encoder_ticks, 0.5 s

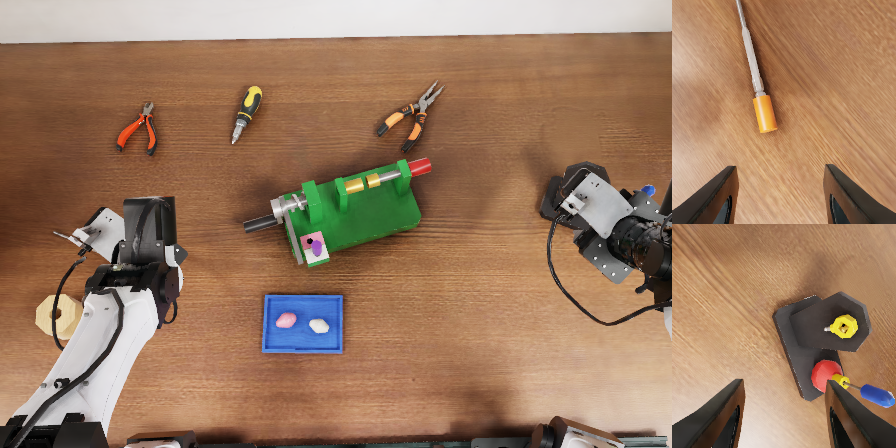R joints -19 70 54 -42 -13 -65, 305 -319 173, 55 3 -83, 63 -66 40, 44. L joints 1 79 39 -23 -26 -46, 295 328 83, 39 43 -81, 79 -61 5, 44. Camera 39 34 883, 36 0 -93, -2 -100 -1
1830,2846,2657,1569,1905,1312,44,2059,2952,2488,1784,1757,1522,44

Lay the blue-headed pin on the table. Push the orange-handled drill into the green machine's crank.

1891,3016,2866,1432,2093,1145,44,2111,3123,2606,1722,1762,1406,43
